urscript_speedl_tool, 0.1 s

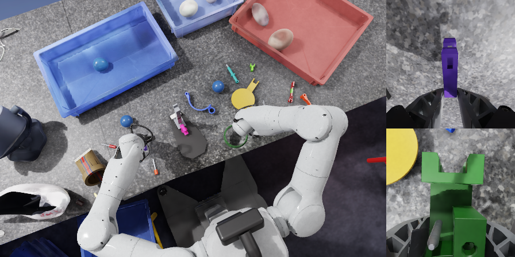R 262 1196 308, 21 96 18, 68 -1 -73, 44. L -243 1191 254, -3 93 37, -98 6 -21, 14. Camera 1257, 0 97 24, 100 0 0

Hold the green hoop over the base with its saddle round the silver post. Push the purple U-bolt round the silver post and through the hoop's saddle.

speedl(in_tool([-0.044, -0.028, -0.030, 0.05, 0.01, -0.25]), a=5) # right
rq_move(255) # right
speedl(in_tool([-0.021, -0.027, -0.002, 0.22, -0.05, -0.12]), a=5) # left
rq_move(255) # left
